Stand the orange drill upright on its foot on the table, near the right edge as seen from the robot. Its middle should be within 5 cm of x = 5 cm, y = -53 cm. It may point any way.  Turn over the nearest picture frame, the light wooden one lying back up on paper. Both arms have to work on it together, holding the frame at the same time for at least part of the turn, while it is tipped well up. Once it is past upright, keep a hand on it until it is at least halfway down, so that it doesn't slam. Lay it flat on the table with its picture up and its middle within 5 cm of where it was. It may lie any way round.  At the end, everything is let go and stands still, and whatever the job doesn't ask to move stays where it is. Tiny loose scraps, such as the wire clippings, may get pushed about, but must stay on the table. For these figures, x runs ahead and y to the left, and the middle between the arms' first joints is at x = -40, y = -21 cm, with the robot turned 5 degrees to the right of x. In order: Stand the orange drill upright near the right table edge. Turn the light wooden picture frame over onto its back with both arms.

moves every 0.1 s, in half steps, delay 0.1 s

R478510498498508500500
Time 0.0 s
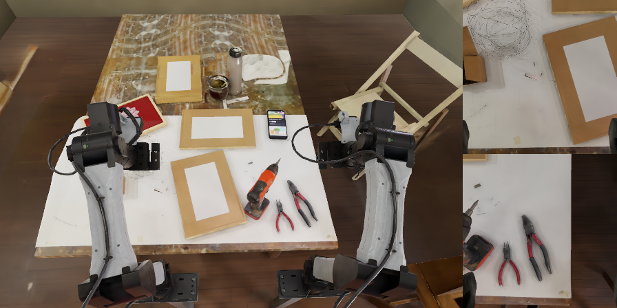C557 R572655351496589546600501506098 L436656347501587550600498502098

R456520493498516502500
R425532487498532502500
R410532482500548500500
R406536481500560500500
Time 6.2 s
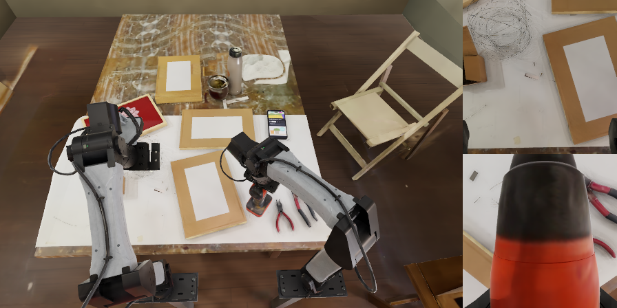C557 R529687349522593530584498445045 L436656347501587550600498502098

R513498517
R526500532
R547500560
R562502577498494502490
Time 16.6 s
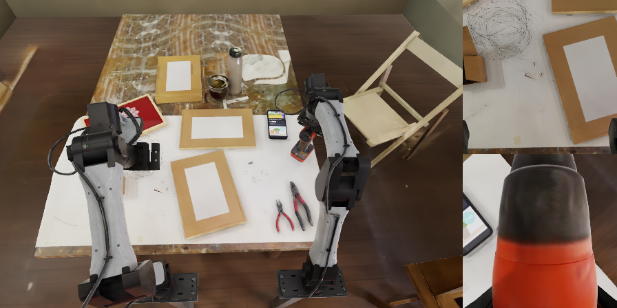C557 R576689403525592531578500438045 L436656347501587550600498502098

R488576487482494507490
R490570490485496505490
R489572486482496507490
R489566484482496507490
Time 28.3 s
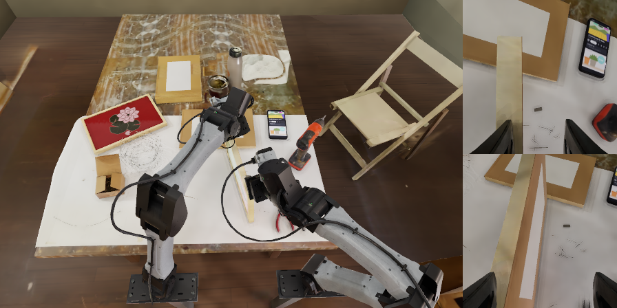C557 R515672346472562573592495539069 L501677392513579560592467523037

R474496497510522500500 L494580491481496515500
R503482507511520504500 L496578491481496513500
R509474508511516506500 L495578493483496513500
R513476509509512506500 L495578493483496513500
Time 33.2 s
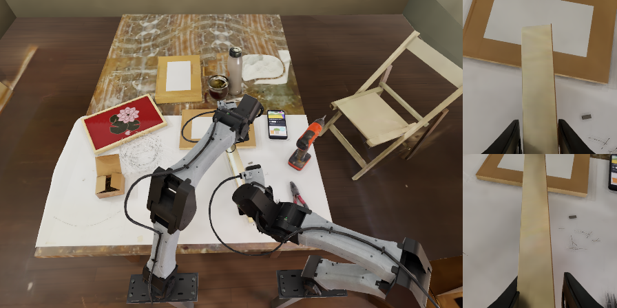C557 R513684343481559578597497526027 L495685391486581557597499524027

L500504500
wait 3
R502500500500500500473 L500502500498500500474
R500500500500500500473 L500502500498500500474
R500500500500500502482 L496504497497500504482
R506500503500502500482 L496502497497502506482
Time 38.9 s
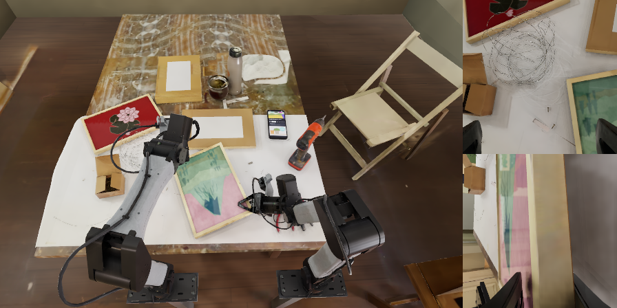C557 R510725345416550520553583517034 L444678369462573557592526529080

R521524498503496484500
R523498509509494494500
R531482518511492498500
R538476524512492500500
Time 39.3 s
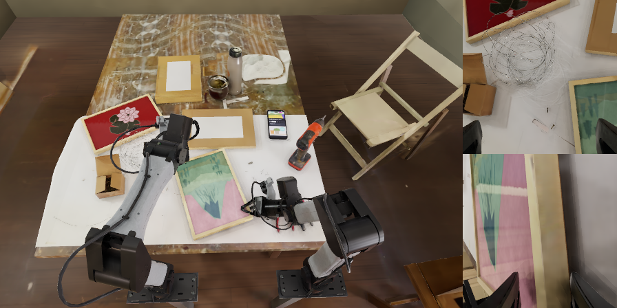C557 R515729343420557517559580512036 L444678369462573557592525529080

R551444532517492495511
R558412538522490492511
R539372540534488484527
R512342545545482478521
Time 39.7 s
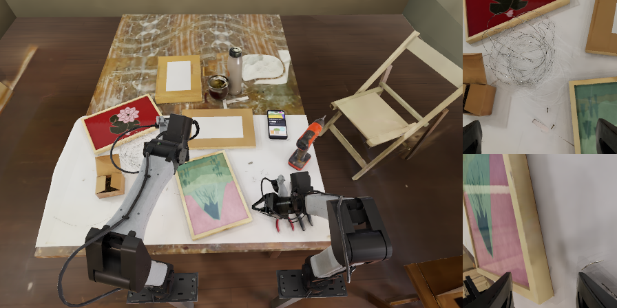C557 R526723343425564515566575504058 L444678369462573557592525529080

R496348540545484478522
R493370533538486481513
R491418523527488489507
R490448518521490496500
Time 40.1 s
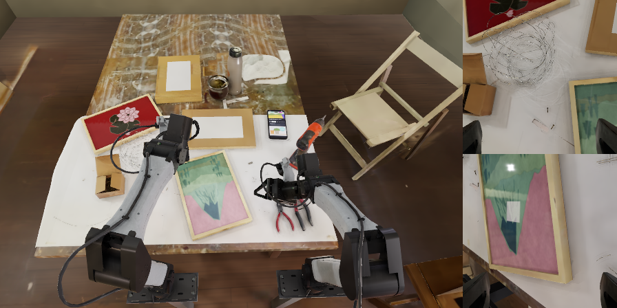C557 R528704347433571521574565516079 L444678369462573557592525529080

R487466512516490501500
R484466509514490503500
R484466509513490505500
R482464509513490505500
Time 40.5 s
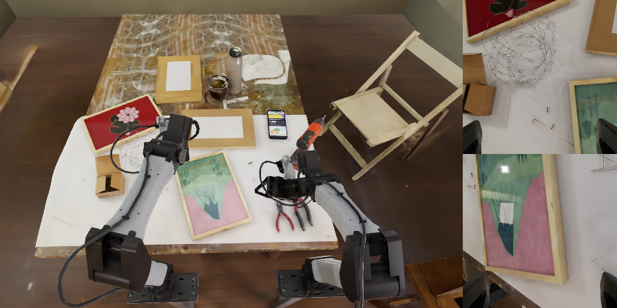C557 R528704348434572522575563518079 L444678369462573557592525529080

R484470507511492506500
R487478504507494505500
R492488500503496505500
R494492499
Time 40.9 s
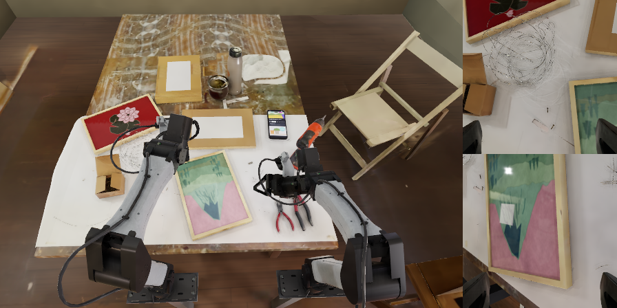C557 R527701349433570523574563523079 L444678369462573557592525529080

R496494499
R498496500
hold
hold
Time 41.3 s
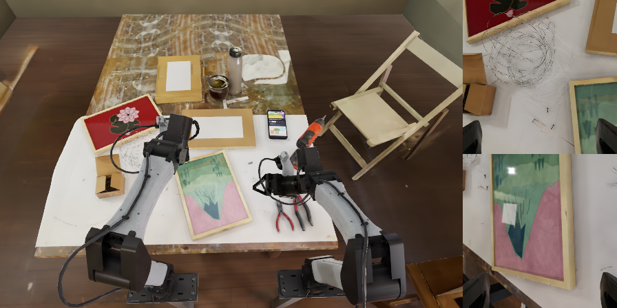C557 R526700349432569523573564524079 L444678369462573557592525529080

hold
hold
hold
hold
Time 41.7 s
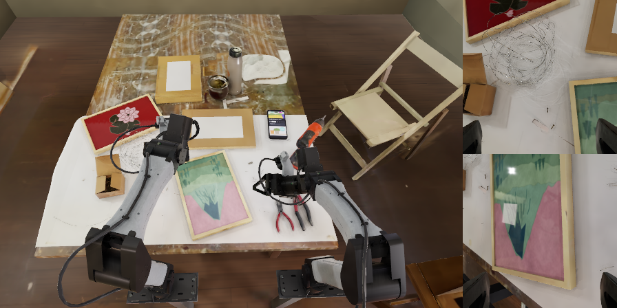C557 R526700349432569523573564524079 L444678369462573557592525529080

hold
hold
hold
hold
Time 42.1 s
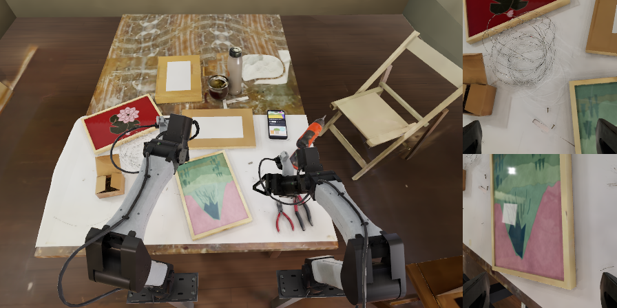C557 R526700349432569523573564524079 L444678369462573557592525529080

hold
hold
hold
hold
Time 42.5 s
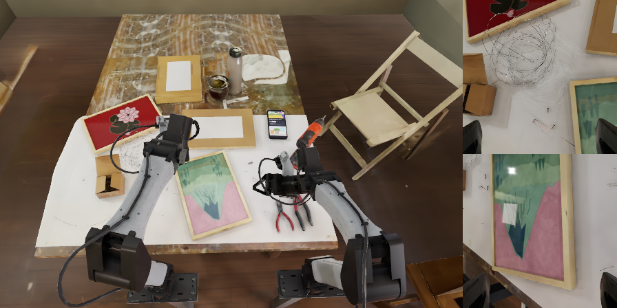C557 R526700349432569523573564524079 L444678369462573557592525529080

done
